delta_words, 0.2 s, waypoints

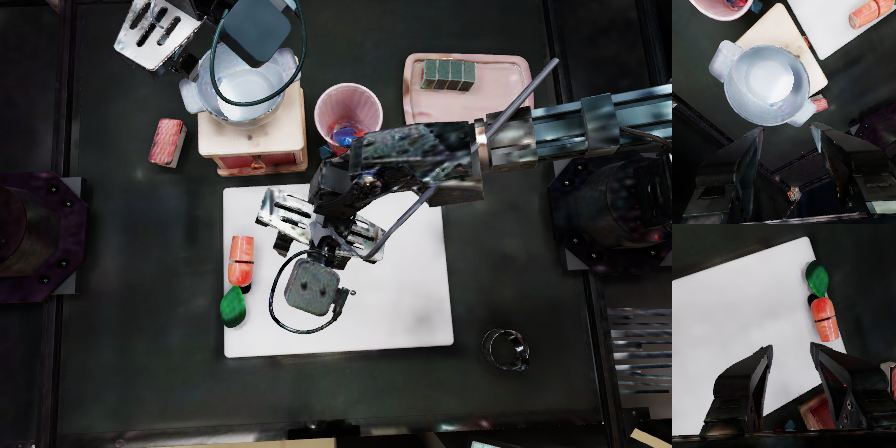R -39 576 54, -34 89 -30, -92 -25 29, 38. L -144 454 275, 0 100 -1, -50 -1 -86, 47. Camera 699, 1 99 17, 100 -1 0

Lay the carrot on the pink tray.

R left 32 down 13 away 2 tipnear 1 ccw 3 tipright 5 open 23 L right 0 tipaway 0 open 1
